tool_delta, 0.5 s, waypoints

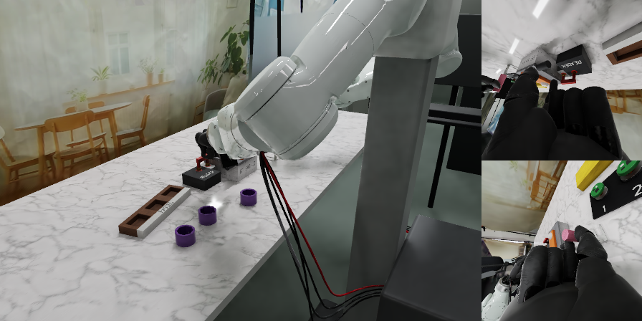R 114 398 1173, -60 69 41, 57 1 82, 17, tips 8 -123 197, 5 -152 195, -9 -122 125, 3 -126 100, 12 -121 79. L -46 399 969, 37 77 52, -82 0 58, 35, tips -25 117 220, -20 160 201, -22 125 120, -8 126 111, 4 126 102. Camera 496, 0 39 92, 100 1 0

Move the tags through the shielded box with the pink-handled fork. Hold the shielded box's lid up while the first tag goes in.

R498501500500500500520t494506504i496492504 L490506516500500500499t500500500
